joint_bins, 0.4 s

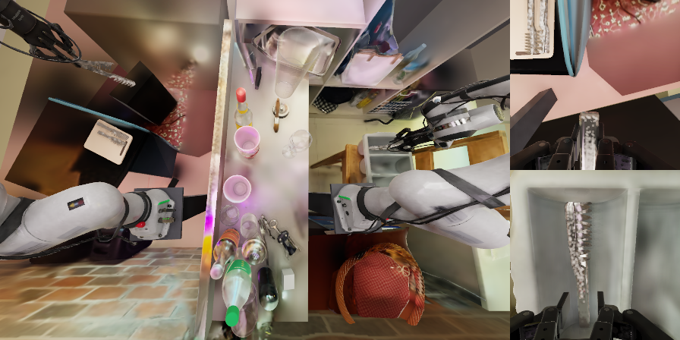R joints -35 37 -12 -131 33 159 14, 303 -831 105, -2 10 -99, -100 1 2, 35. L joints 23 19 0 -102 -8 112 -43, 560 682 397, -9 -16 -98, 94 -35 -3, 21. Camera 58 22 905, 13 -3 -99, -2 -100 3

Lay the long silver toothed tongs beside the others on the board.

128 128 128 128 128 128 128 99 145 151 142 137 126 137 165 1
